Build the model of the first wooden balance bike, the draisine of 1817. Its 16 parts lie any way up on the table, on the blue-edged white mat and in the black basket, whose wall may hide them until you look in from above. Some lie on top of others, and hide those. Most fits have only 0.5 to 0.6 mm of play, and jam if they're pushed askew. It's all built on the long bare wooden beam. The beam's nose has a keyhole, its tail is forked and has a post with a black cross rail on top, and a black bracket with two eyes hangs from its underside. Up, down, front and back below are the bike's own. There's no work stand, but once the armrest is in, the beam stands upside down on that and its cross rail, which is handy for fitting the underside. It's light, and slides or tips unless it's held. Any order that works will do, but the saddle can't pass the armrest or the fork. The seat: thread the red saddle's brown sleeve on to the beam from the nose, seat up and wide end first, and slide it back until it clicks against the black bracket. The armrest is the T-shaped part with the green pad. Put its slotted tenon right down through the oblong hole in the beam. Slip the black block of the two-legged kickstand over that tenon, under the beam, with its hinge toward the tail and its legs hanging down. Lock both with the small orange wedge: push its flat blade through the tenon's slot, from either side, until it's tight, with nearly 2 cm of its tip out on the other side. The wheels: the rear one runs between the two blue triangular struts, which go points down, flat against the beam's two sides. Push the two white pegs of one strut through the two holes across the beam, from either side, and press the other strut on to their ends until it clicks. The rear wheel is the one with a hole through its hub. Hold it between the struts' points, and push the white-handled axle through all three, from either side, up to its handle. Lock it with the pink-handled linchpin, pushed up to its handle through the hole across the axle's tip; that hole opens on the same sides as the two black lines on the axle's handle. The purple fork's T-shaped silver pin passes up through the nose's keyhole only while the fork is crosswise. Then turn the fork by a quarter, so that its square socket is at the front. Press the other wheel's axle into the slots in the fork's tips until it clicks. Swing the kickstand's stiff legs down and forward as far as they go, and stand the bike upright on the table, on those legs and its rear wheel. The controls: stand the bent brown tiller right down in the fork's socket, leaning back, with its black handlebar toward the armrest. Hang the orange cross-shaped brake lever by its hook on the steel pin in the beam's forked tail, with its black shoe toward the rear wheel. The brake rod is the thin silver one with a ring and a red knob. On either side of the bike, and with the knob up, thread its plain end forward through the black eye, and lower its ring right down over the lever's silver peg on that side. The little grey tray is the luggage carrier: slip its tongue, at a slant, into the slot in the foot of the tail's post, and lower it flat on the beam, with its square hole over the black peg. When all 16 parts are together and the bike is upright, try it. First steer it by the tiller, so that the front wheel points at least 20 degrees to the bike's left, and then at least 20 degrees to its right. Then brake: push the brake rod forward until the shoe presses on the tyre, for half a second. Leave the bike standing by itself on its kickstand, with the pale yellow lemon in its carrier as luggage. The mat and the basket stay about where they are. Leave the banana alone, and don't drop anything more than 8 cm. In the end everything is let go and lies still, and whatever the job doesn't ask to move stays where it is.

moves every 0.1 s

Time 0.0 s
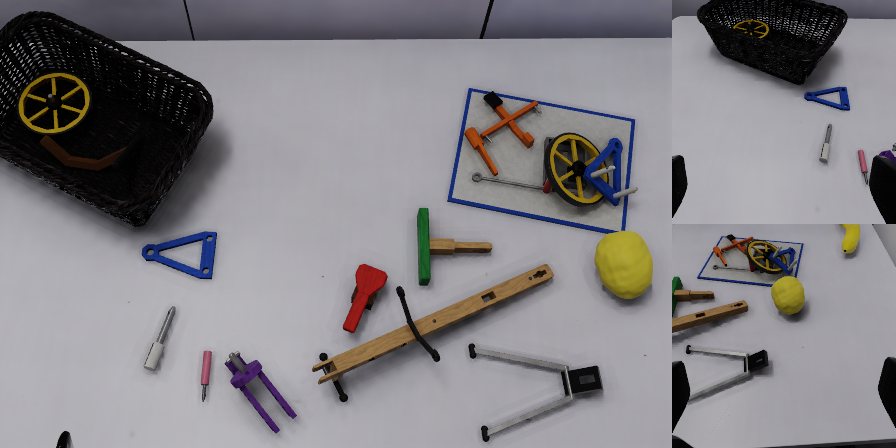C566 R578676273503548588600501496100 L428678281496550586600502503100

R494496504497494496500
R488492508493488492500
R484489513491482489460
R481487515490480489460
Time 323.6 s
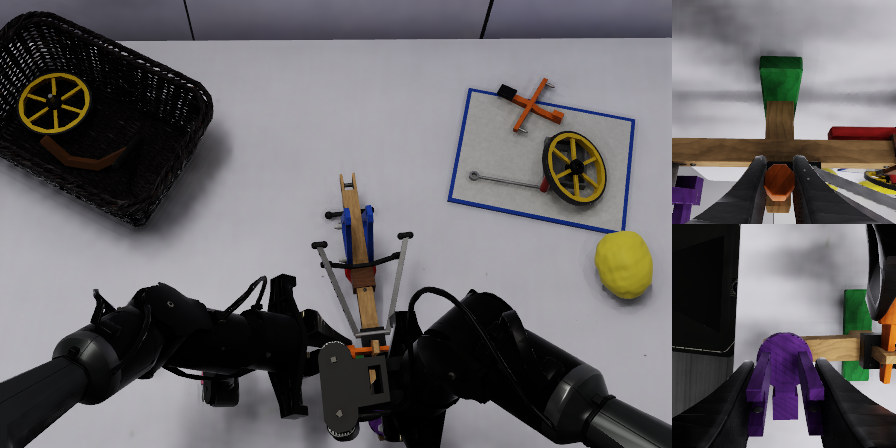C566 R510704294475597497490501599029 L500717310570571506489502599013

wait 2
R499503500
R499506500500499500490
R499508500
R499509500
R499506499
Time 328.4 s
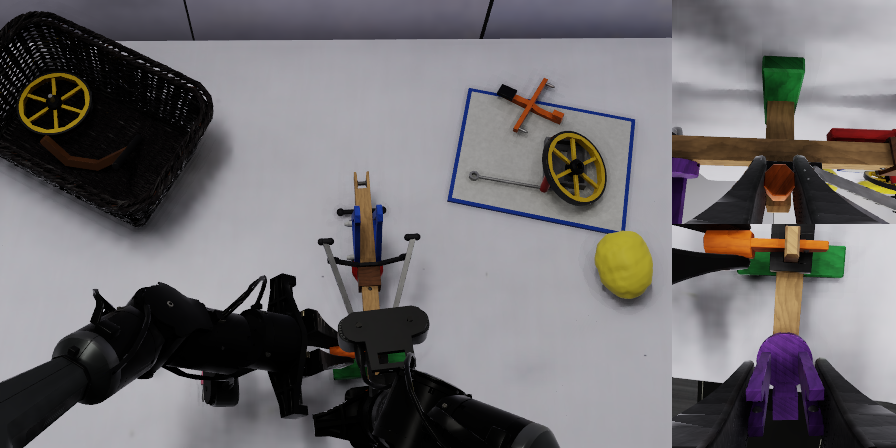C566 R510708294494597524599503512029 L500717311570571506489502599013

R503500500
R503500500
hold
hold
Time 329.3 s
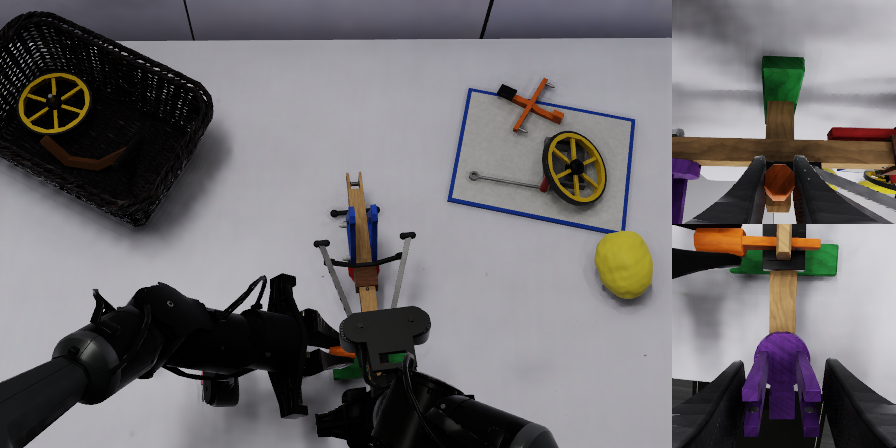C566 R511708294496597524599501512040 L500717311570571506489502599014

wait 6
L500500500500500500514
L500500500500500500511
L500500500500500500508
hold
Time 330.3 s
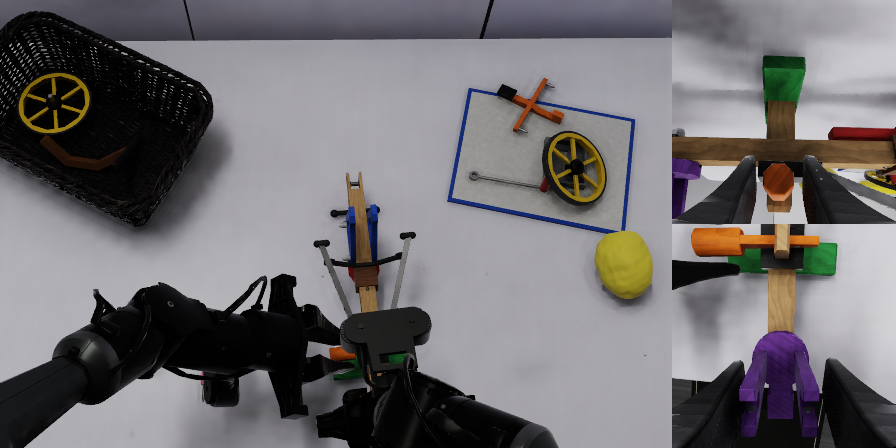C566 R511708294497597524599500512040 L500717310570571506489502599024

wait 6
R500490498 L493493499
R500480496 L485486499
R500467498 L476484507498499497476
R499457500502500500500 L470486516497498495476
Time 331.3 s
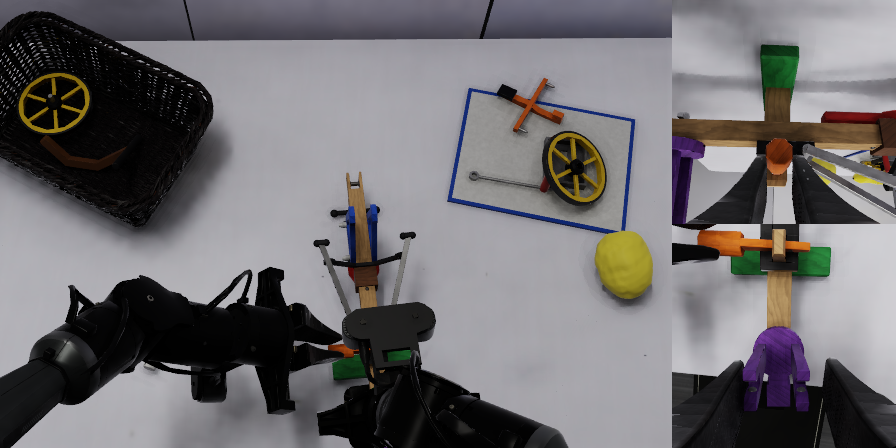C566 R512702294496597525599501512040 L497713311572569505489504599013

R498467500 L477492514498499496488
R496475512503499500493 L480492523500498493488
R495481526504499499493 L479494531500496490488
R492481535506499499500 L478496534500496488500
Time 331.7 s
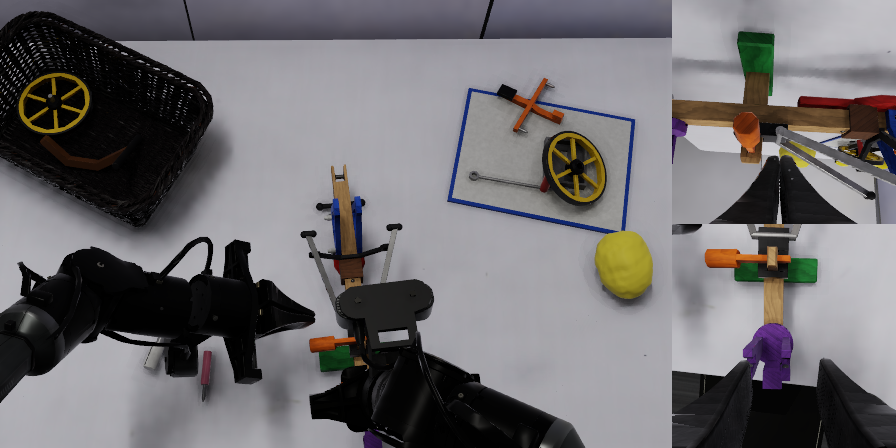C566 R510693298495596529599502513034 L490709319578563507487506599000

R494484541507500498500 L488501529501500488500
R496485543507500498500 L497505524502504488500
R500500500500500500500 L500500500500500500500
R500500500500500500500 L500500500500500500500
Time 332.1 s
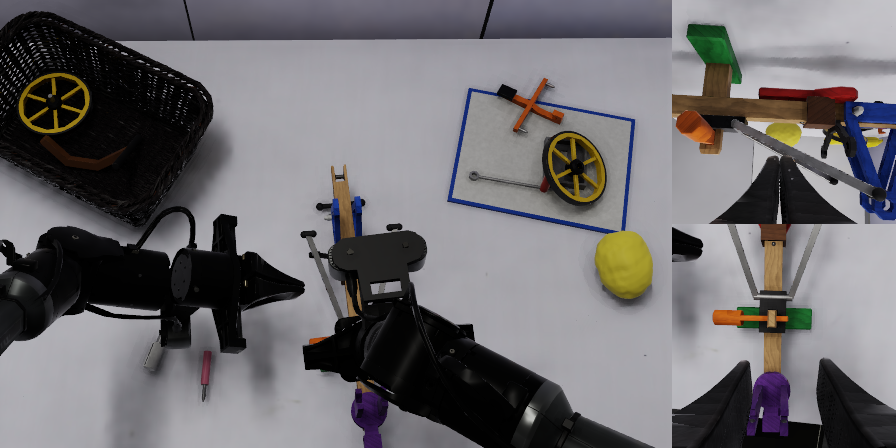C566 R509691305496594533599499513034 L488708325583555508487505599000

R500501497
R498498502 L498505501
R498498502 L498505501
R498498502 L498504501
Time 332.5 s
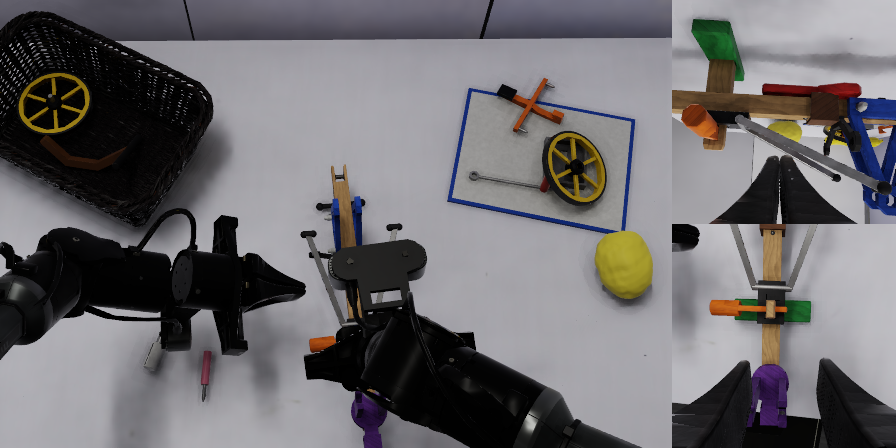C566 R509690305496594533599499514034 L488709325583556507488505599000

R498498502 L498504501
R501503499494506503500 L500496496504501498500
R505508496489511505500 L503489492509502496500
R507512493484515507495 L503495483509502495500
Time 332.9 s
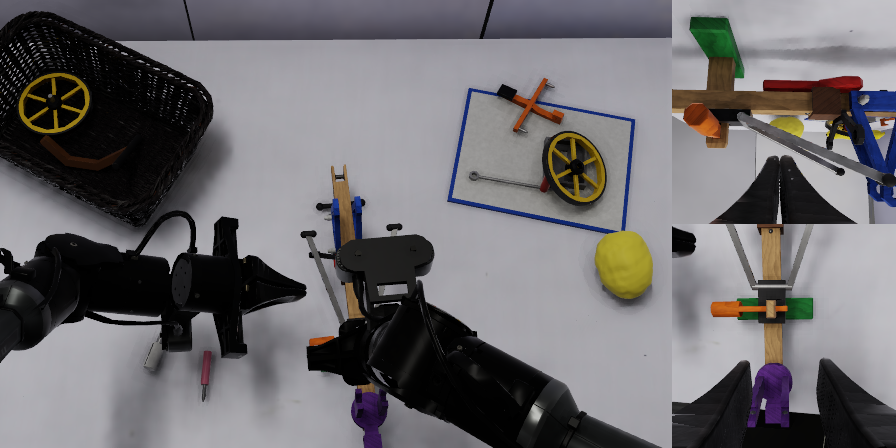C566 R509691305494596529600504507033 L489708324584553509489500599000

R506513491482517507495 L502504477507501495500
R505513490482517507500 L499519474501500497500
R505513490482518507500 L497527474497500499500
R503511490482518508500 L496527478496499500500
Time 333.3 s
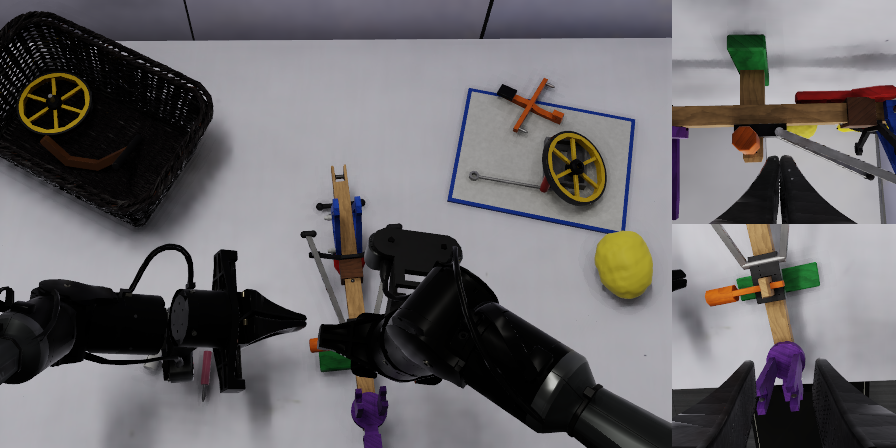C566 R511693304488598514598513487029 L488712316586550509490498600000

R502510490482518509500 L496526480495499501500
R501508491482517509500 L497517487496499501500
R499507491482517509500 L498510493
R498504493482517510500 L498506496
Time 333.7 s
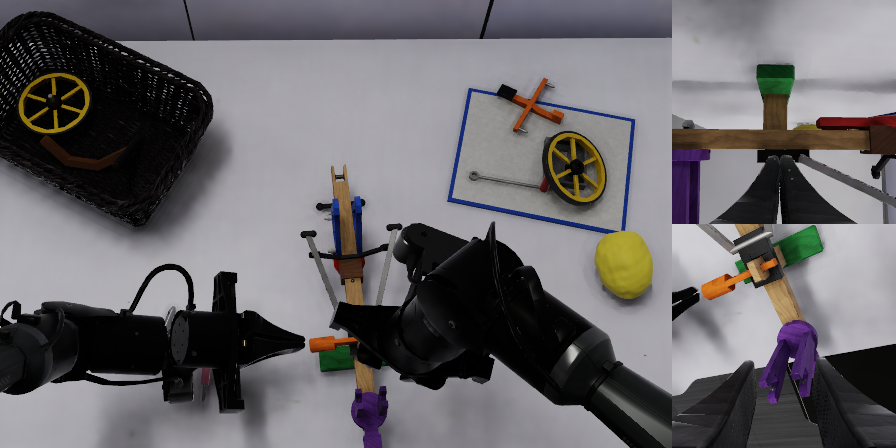C566 R511694302478598501592521467029 L488716313586550508490501600000

R497503494482517510500 L498505497
R496501496482517510500 L497506497
R495499497483517511500 L497506497
R495497498483517511500 L498505497
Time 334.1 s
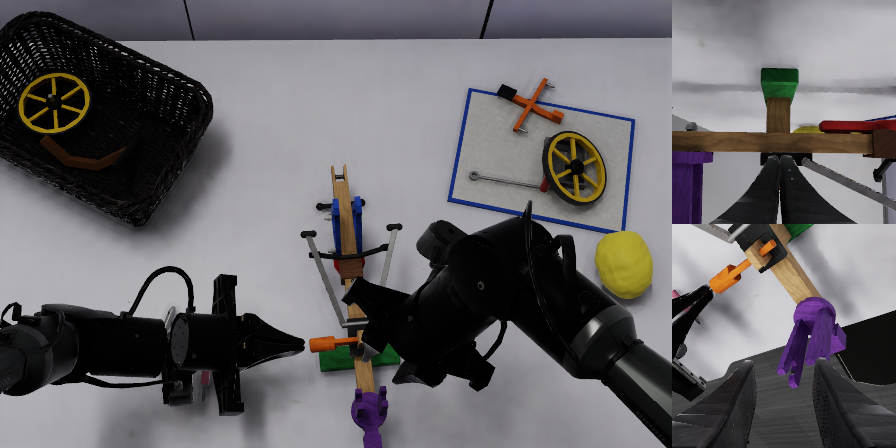C566 R510693302465593491581525447029 L488717312586551508490502599000

R494496499483518512500 L499503499
R494494502483518512500
R494493503484517512500
R495496506484518512500
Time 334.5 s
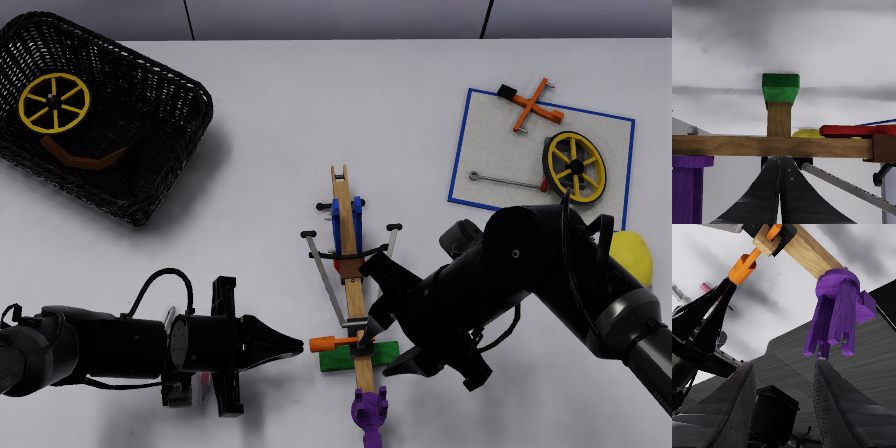C566 R508690304451586486565526429029 L488718312585551508490502599000

R495500508484518511500
R497510510484519509500
R499517513484521508500
R502523515485522506500
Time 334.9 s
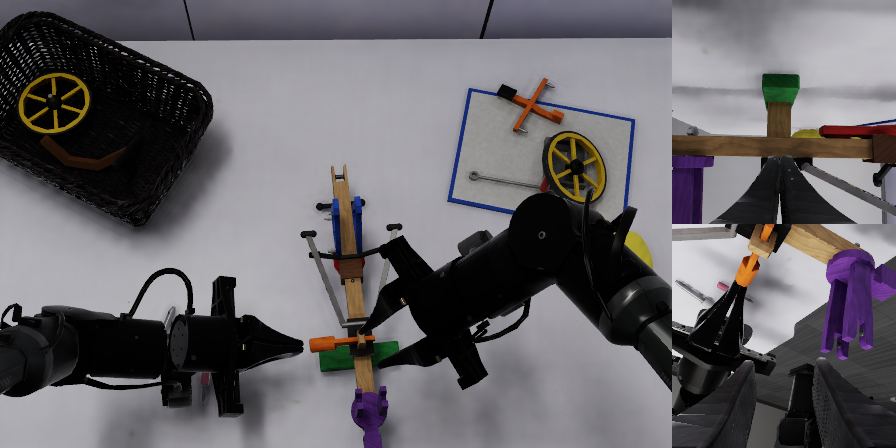C566 R508693306439578483548518414029 L488718312585551508490502599000

R503524517486523505500
R504523516487522504500
R505521514489519503500
R505518512490516503500
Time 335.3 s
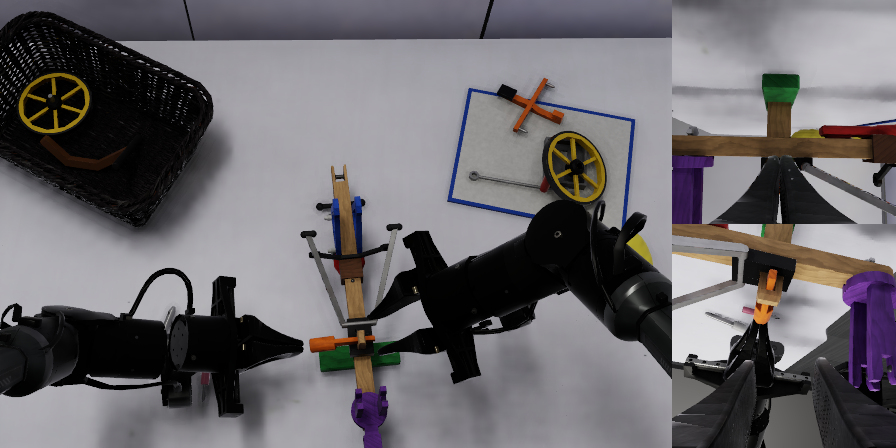C566 R510699311433574488528510404029 L488718312585551508490502599000

R503513508493511502500
R503510507494510502500
R503510506495509501500
R504510506495509501500
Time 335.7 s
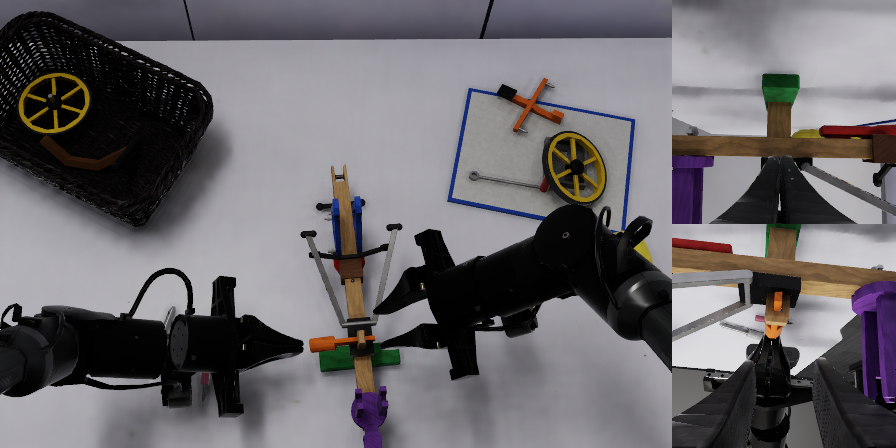C566 R511702313431572491518505402029 L488718312585551508490502599000

R504511505494509501500
R504511505494509501500
R504511505494509501500
R503508504496507500500
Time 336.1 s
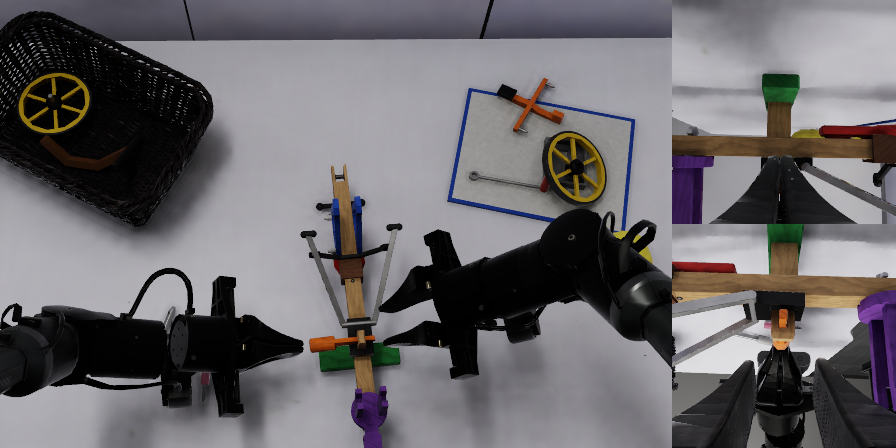C566 R512704314430571493512502401029 L488718312585551508490502599000

R501506503497505500500
R500504501497504500500
R500504501498503500500
R500504500498503501500
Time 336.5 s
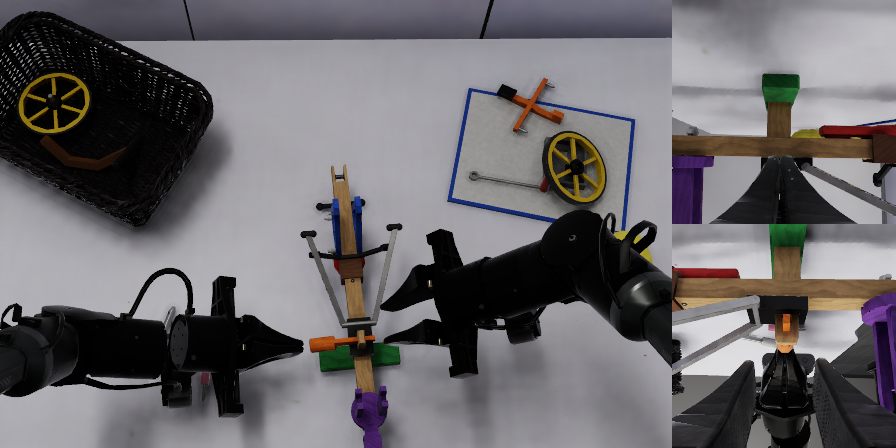C566 R512705315430571494510501401029 L488718312585551508490502599000

R500504500498502501500
R500503500
R501502501
hold
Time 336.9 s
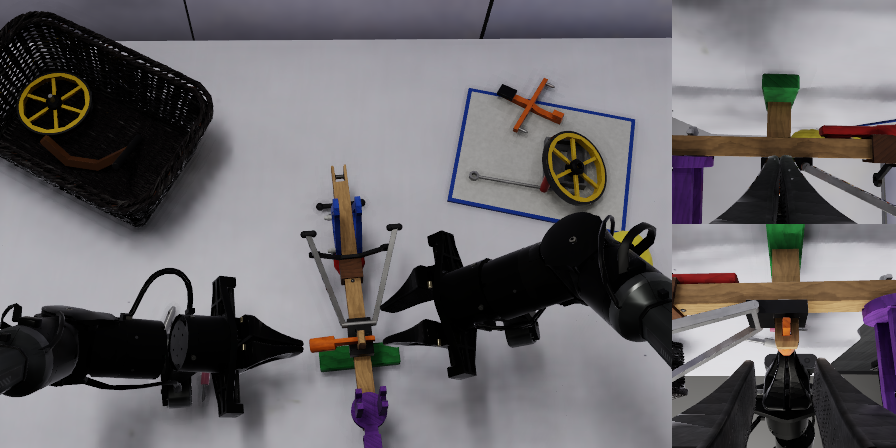C566 R512706315430571494508499400029 L488718312585551508490502599000

hold
hold
hold
R494507498
R490512496500499499500
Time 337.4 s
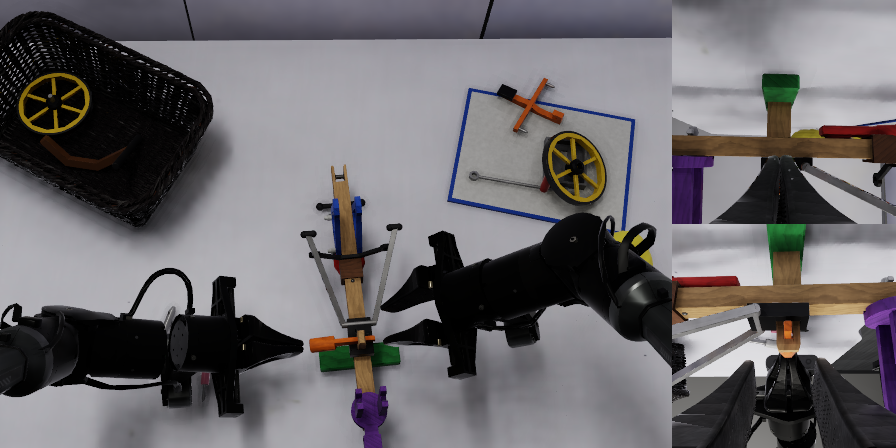C566 R512707315429571494508499400029 L488718312585551508490502599000

R489513496
R487511495
R488510496
R489508497
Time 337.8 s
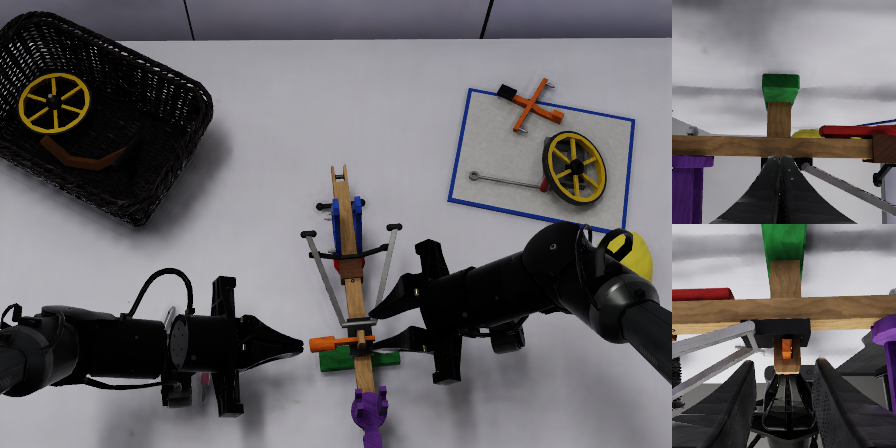C566 R509711314430571494508499400029 L488718312585551508490502599000

R490507497
R491506497
R492504497
R492505497
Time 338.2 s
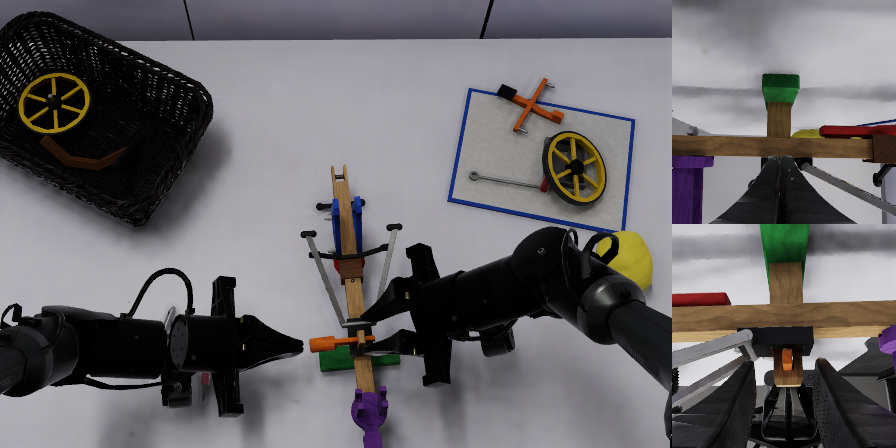C566 R507712314430571494508499400029 L488718312585551508490502599000

R492505497
R492504498
R494502498
R496501498
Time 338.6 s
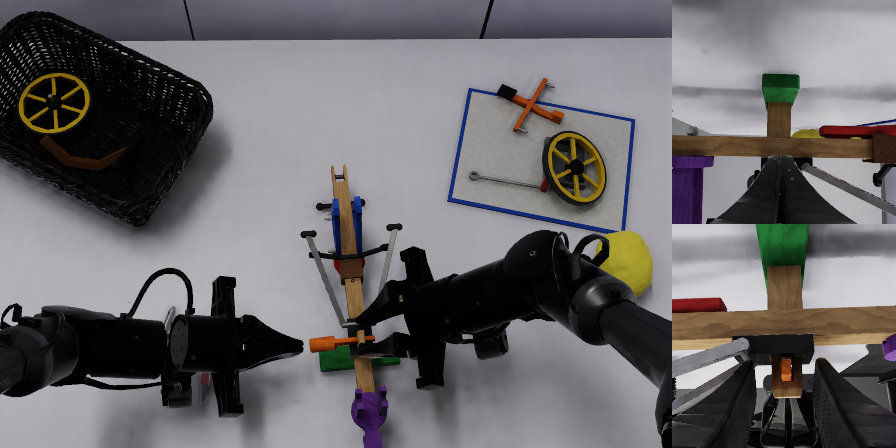C566 R506714314430571493508498400029 L488718312585551508490502599000

R497499499501498501471
R497499499501498501471
R497499498501499500486
R497499498500499500486
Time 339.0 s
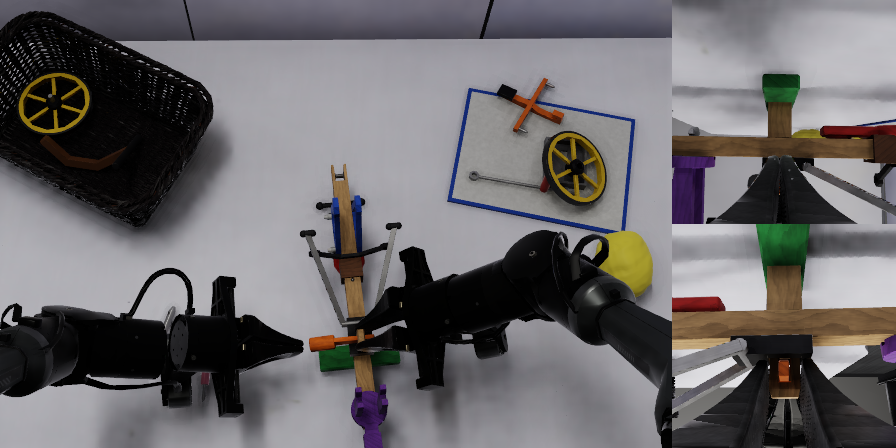C566 R505714314430571493508499400015 L488718312585551508490502599000

R497499499500499500486
R497499499
R498499499
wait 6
L502499500501501499500
L504497500
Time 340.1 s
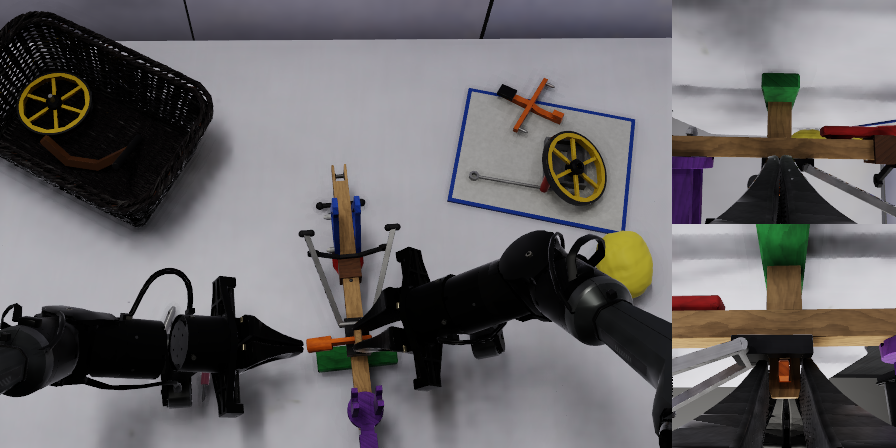C566 R505714314430571493509499400015 L488718312585551508489502599000

L506496501
L507496502
L509496501
L510497501
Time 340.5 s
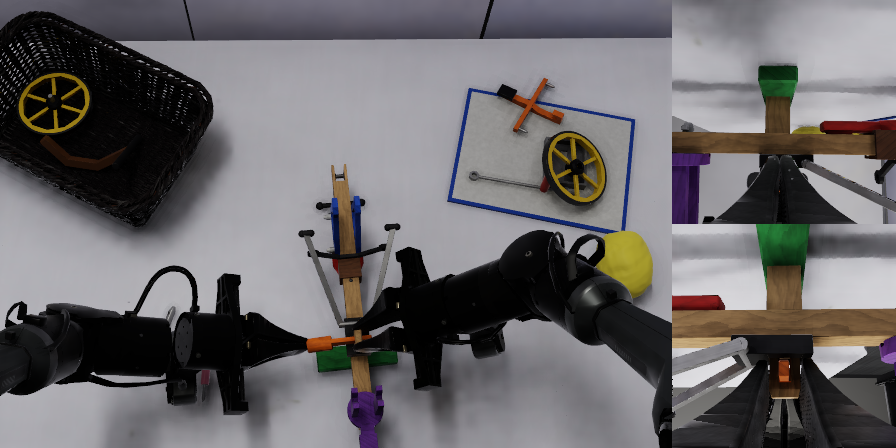C566 R505714314430571493509499400015 L490717313586551508490502599000

L510498501
L510498501
L510497500
L512496500
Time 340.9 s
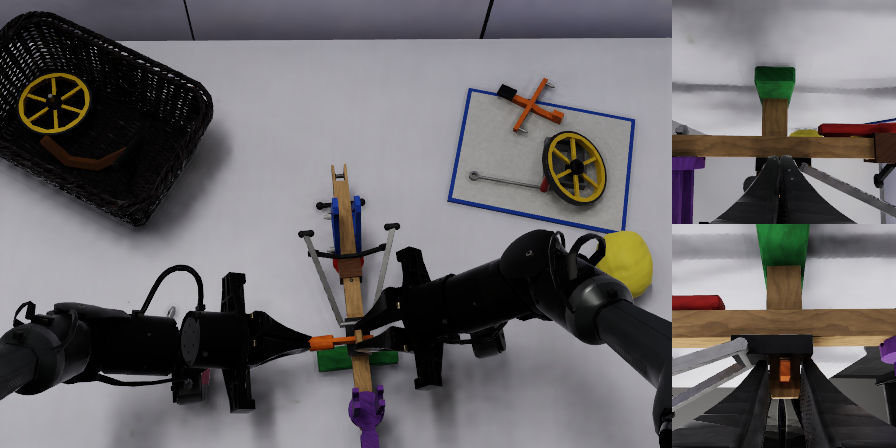C566 R505714314430571493509499400015 L490718313585552509489502599000

L512495499
L511495499501502498500
L510494498501502497500
R498500499 L510494498501503497500
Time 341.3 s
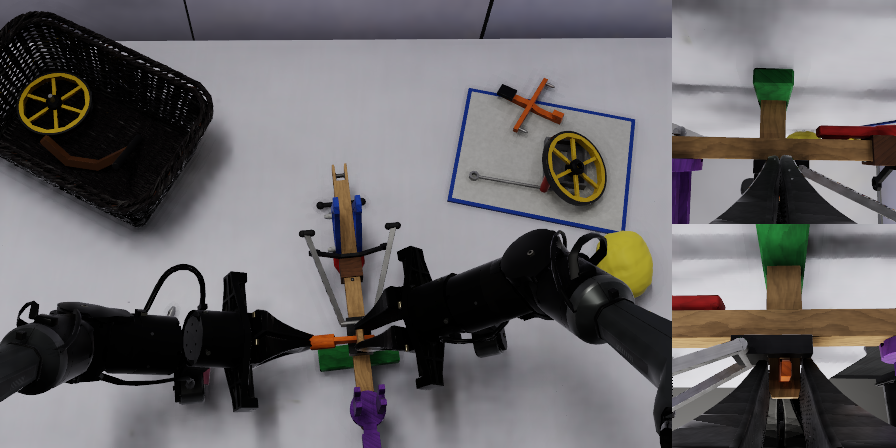C566 R505714314430571493510500400015 L491718314585553510488502599000

L510494497501503497500
L510494497501503497500
L510494497501503497500
L510494497501503497500
L510494497501503497500
L510494497501503497500
L510494497501503497500
L510494497501503497500
L510494497501503497500
L510493497501503497500
L510492496501503497500
L510491495501503497500
L510491495501503498500
L510490495501503498500
L510489494501503497500
L510489494502503497500
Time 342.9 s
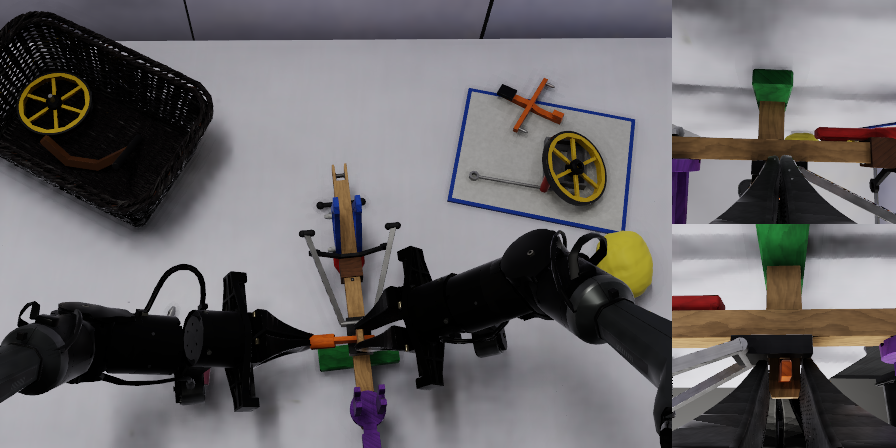C566 R505714314430571493510500400015 L491718314584553510486503599000

L510488494502504497500
L510489493502504497500
L510489493501504497500
L510489493502504497500
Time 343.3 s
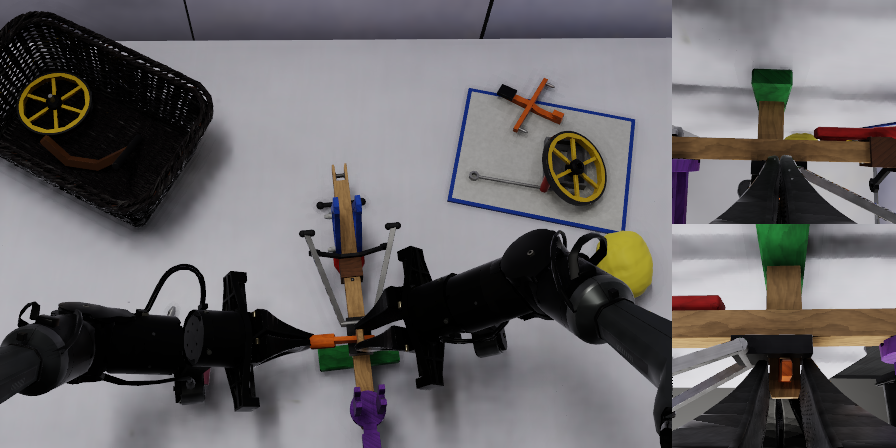C566 R505714314430571493509500400016 L491718314584553510486503599000

L510489493502504497500
L510489493502504496500
L510489493502504496500
L510489493502504496500
L510489493501504496500
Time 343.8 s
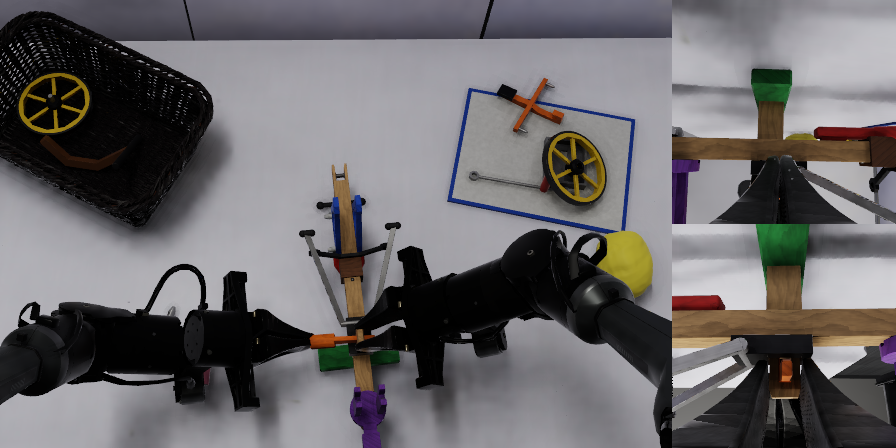C566 R505714314430571493509499400016 L491718314584554510486502599000

L510489493501504496500
L510489493501504496500
L510489493501504496500
L510489493501504496500
L510489493501504496500
L507492495501503497500
L504496497501502498500
L500498498500501499500
L497500499500500499500
L494499499500500499528
L492499497500501499528
L497493495499502506519
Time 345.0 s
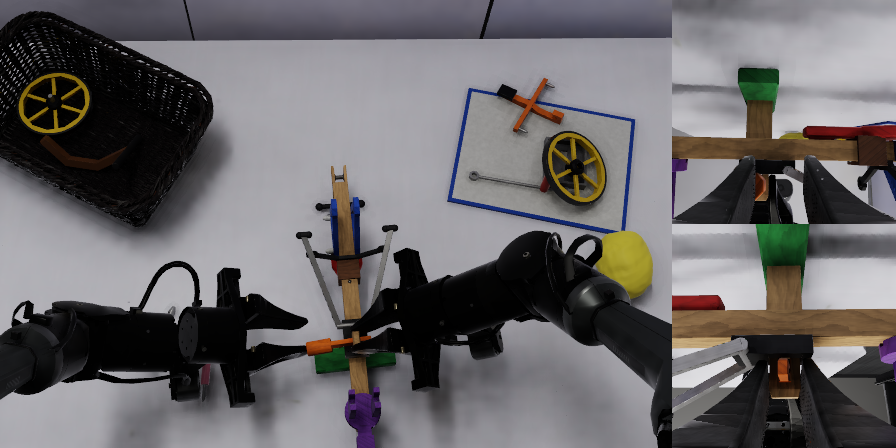C566 R504714313430571493509499400016 L489718315584553511485502599026

R502500501 L503487492499504512500
R503500502 L506482493498503518500
R503500502 L506480495498503520500
R503500502 L506484495499502513500
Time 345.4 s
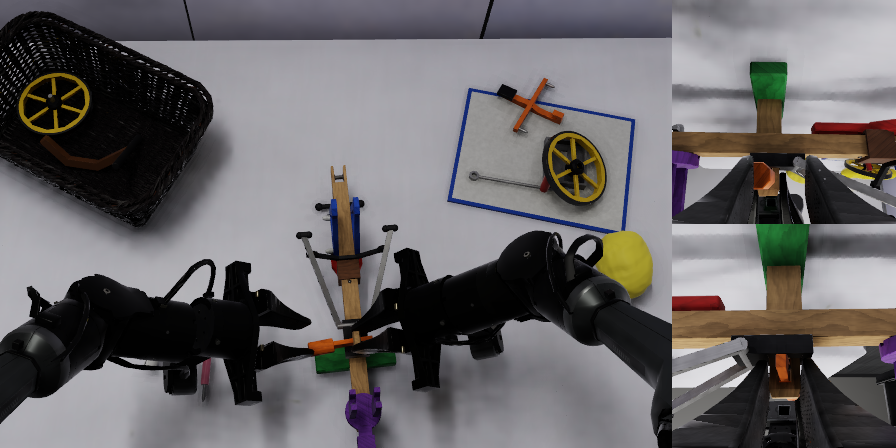C566 R504714314430571493509499400016 L490714314572568508488501599027

R502500501 L504489496499502506500
L502493498
L499496499
L499497499
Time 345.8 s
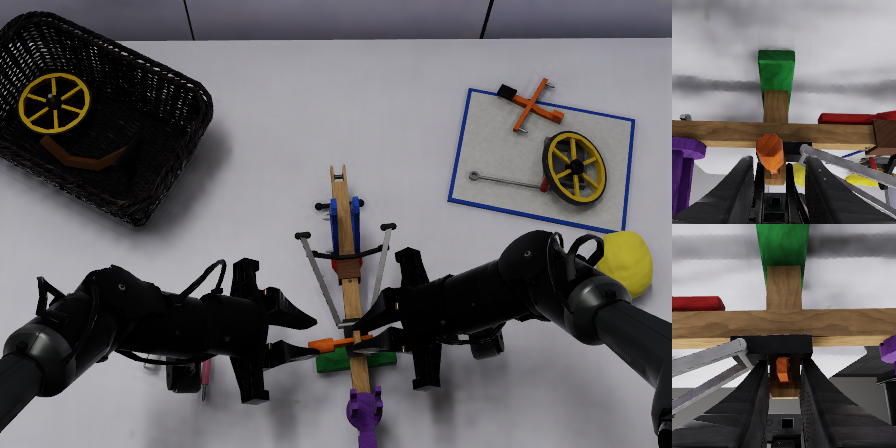C566 R505714314430571493509499400016 L491712313571570506489502599027

L499498499
L499498499
L499498499
hold
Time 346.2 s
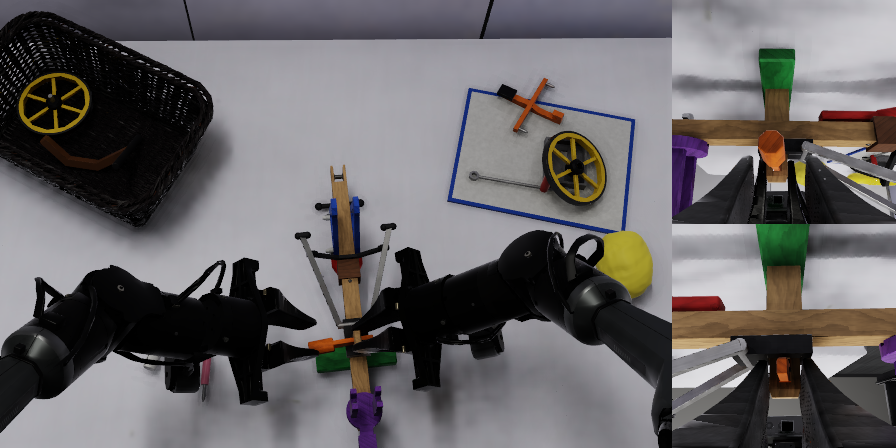C566 R505714314430571493509499400016 L491712313570571506490501599027

hold
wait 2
L503505500
L505508500
L505509500
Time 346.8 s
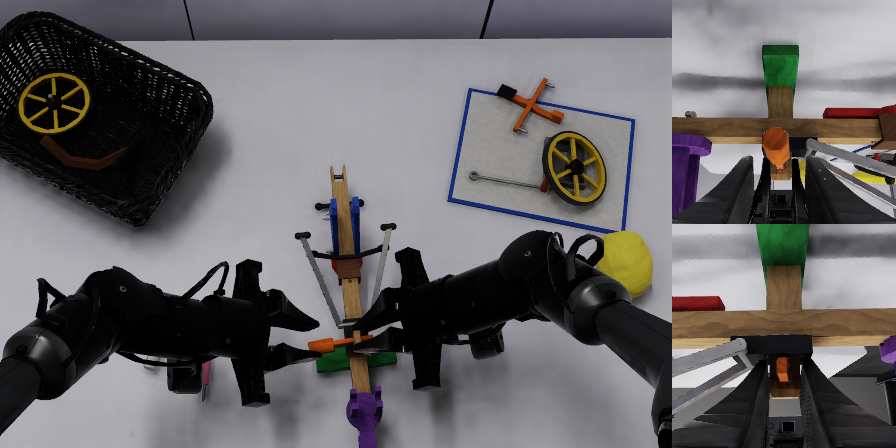C566 R505714314430571493509499400016 L493712312571570506491501600027

L504511502
L504513502
L504514502
L502512502
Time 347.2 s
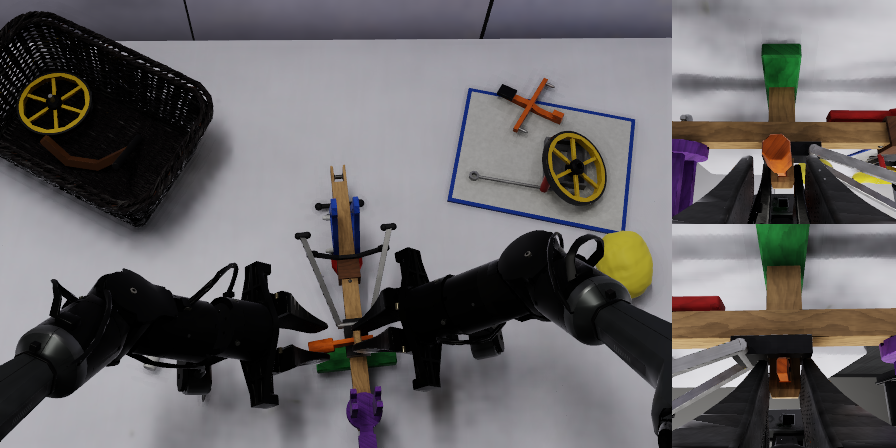C566 R505714314430571493509499400016 L494713312571570506491501600027

L501512502
L502513501
L501512501500499502473
L500510501500499502473
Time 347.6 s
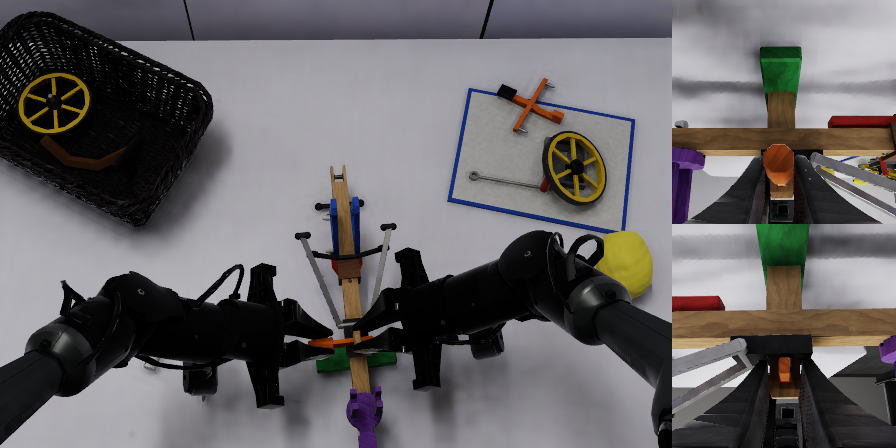C566 R505714313430571493509499400016 L495715313571570506491500600014

L498508501499498502486
L498508500499499501487
L498508500499499501487
L499508499499499502487
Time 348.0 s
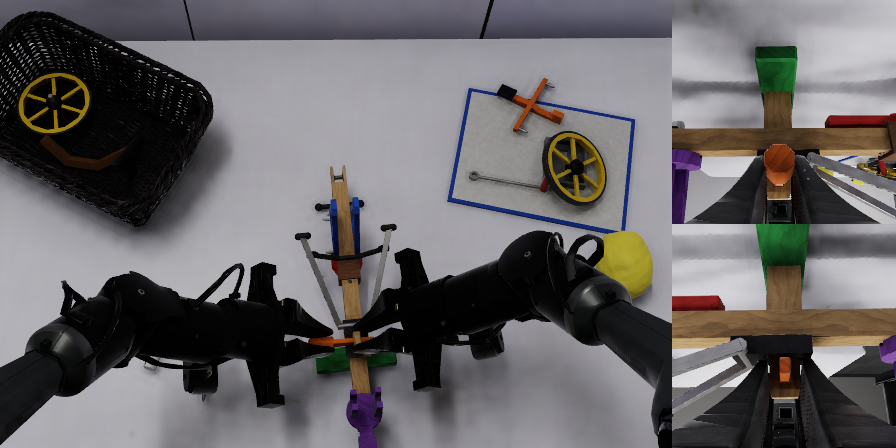C566 R505714313430571493510499400016 L495715313571570506491500600013

L498507499
L498507499
L499506498
L499506498
L499506498
L499506498
L499506498
L499506498
L499506498
L499506498
L499506498
L499506498
L499506498
L500505498
L502505498
L503505498
L504504498
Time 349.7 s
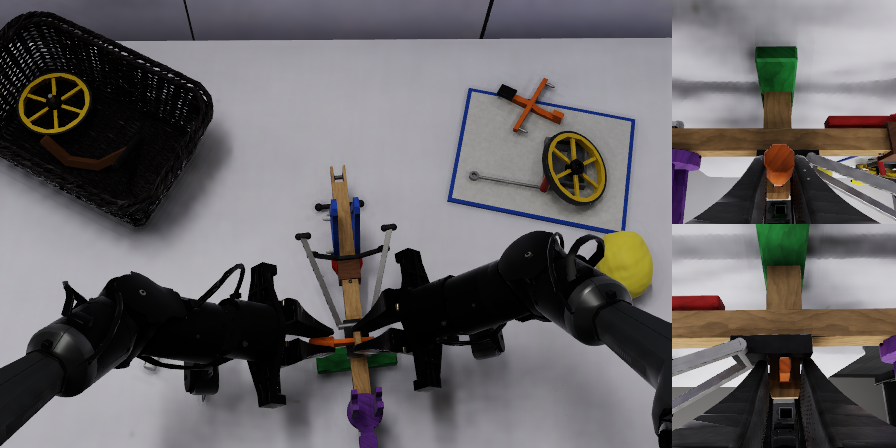C566 R505714313430571493510499400016 L496715313571570507490500600013

L506504499
L507504499
L507504499
L508504498
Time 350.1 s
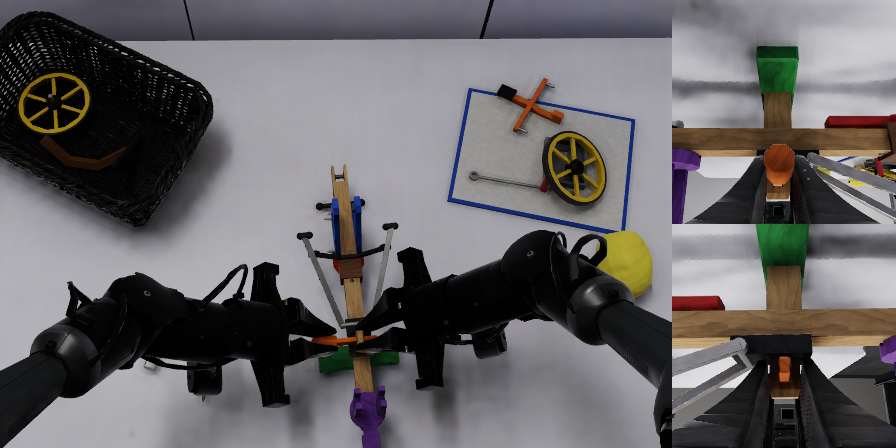C566 R505714314430571493509499400016 L496715313571570507489500599013

L508504498
L508504498
R498500500 L507504498
R498500499 L507504498
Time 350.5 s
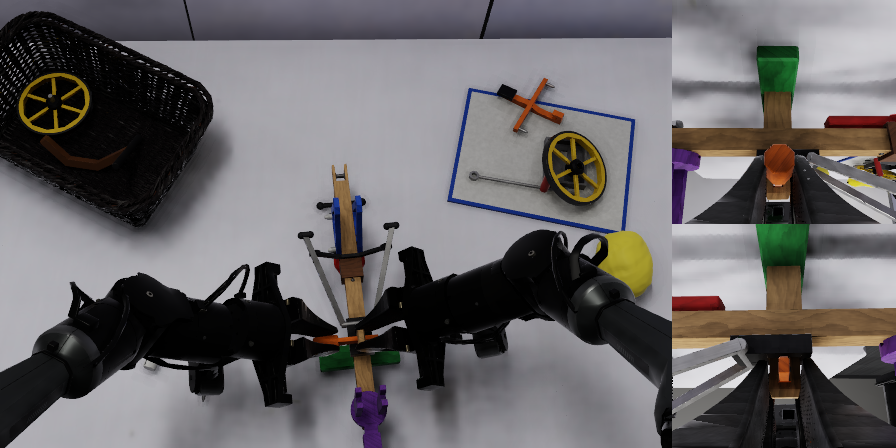C566 R506714314430571493509499400016 L497715313570571508489500599013

R497500499 L506504498
R497500499 L506504498
R497500499 L506504498
R498500499 L506504498
R498500499 L506505498
R498500499 L506504498
R497500499 L506505498
R498500499 L506504498
R498500499 L506504498
R498500499 L506504498
R498500499 L506505498
R498500499 L507503499
R498500500 L507502499
R498500499 L507501499
R498500499 L507501500
R498500499 L508500500
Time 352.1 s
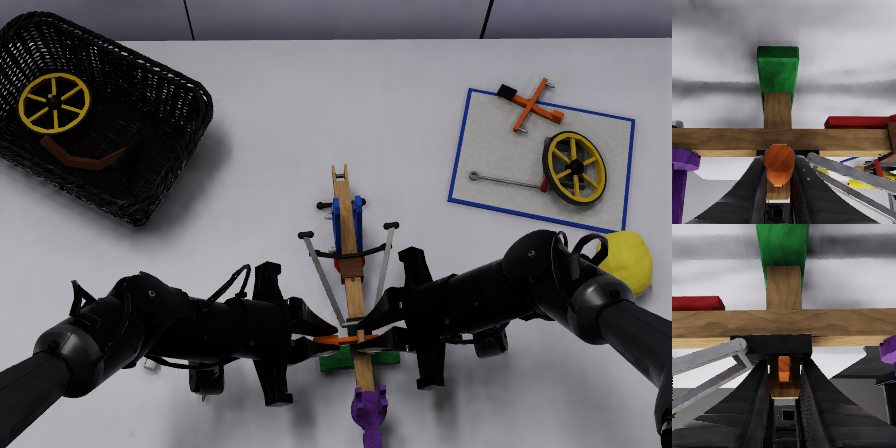C566 R506714314430571493509499400016 L497715313570571508489500599013

R498500500 L509500500
R498500499 L508500500
R498500499 L508500500
R498500499 L508500500
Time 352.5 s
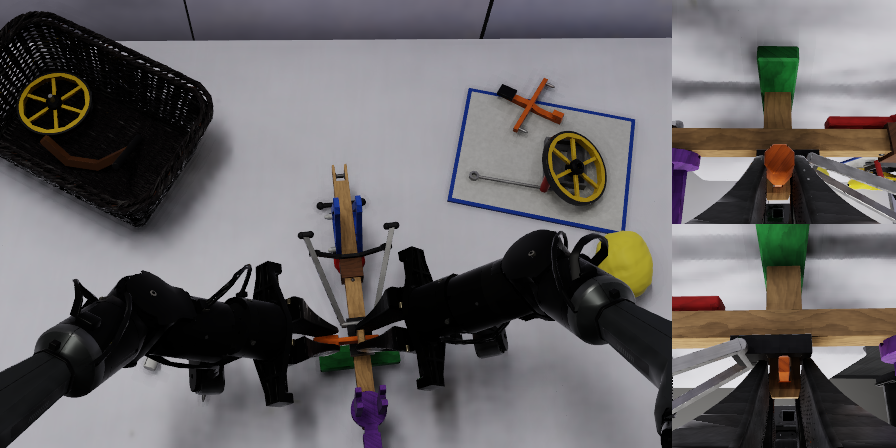C566 R506714314430571493509499400016 L497715313570571508489500599013

R498500499 L508500500
R498500500 L508500500
R498500499 L508500500
R498500500 L508500500
R498500499 L508500500
R498500499 L508500500
R498500499 L508500500
R498500499 L508500500
R498500499 L508500500
R498500499 L508500500
R498500499 L508499500
R498500500 L508498500
R498500499 L508498500
R498500499 L508498500
R498500500 L508497500500501501490
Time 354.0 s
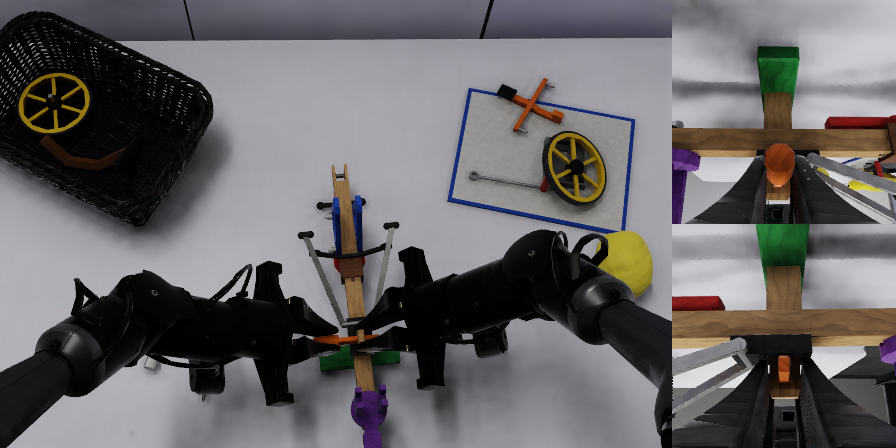C566 R506714314430571493509499400016 L497715313569572507489501599013

R498500499 L508497500
R498500499 L508498500
R498500499 L508498500
R498500499 L508497500
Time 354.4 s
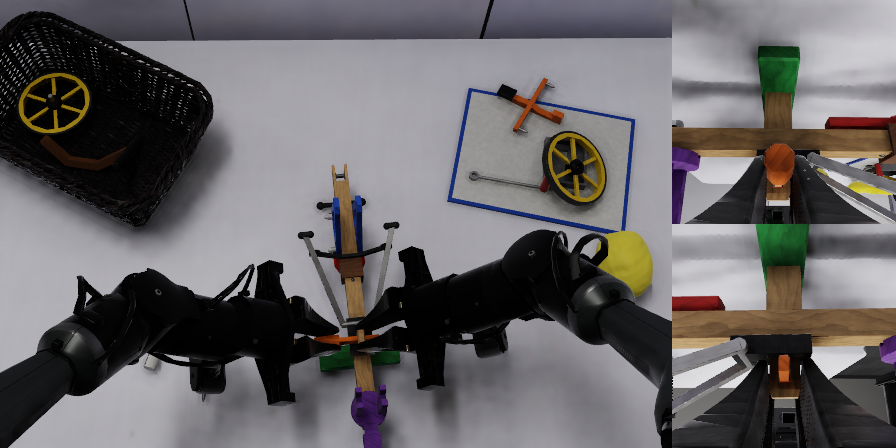C566 R506714314430571493509499400016 L497715313568573507489501599013

R498500499 L508497499
R498500500 L508498499
R498500499 L507498500
R498500499 L507497499
R498500499 L507498499
R498500499 L507498500
R498500499 L507498500
R498500499 L507498500
R498500499 L507498500
R498500499 L507498500
R498500500 L508497500500502500490
R498500499 L508497500
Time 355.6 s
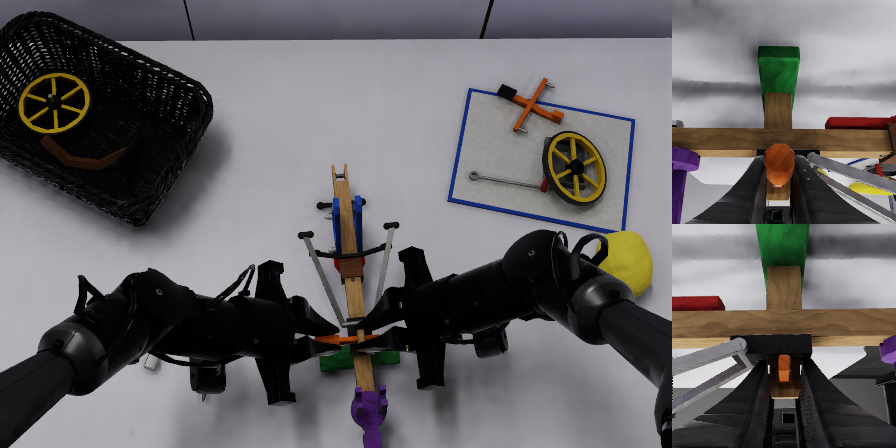C566 R506714314430571493509499400016 L497715313568573507489501599013

R498500499 L508496500500502501490
R498500499 L508496500
R498500499 L508496500
R498500499 L508497500
